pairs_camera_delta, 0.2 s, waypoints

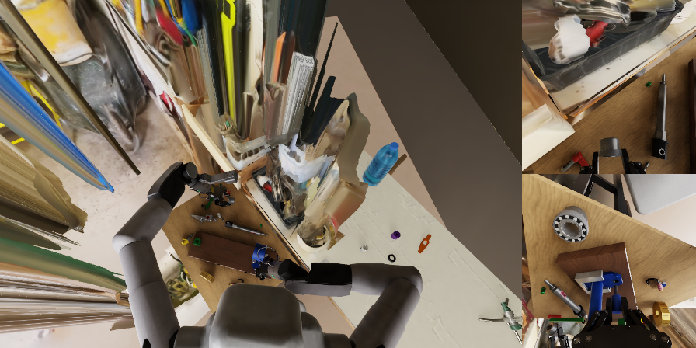R -9 352 1155, -43 18 88, -50 77 -40, 13. L -144 108 1291, 50 41 76, 2 87 -49, 35. Camera 1202, 1 -47 -88

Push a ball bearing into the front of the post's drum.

R: position x=+1 y=+0 z=-1 rotation rx=+0.0 ry=+0.0 rz=+0.1 grip=-13 | L: position x=+15 y=+48 z=-59 rotation rx=-2.6 ry=+4.5 rz=+2.2 grip=-35
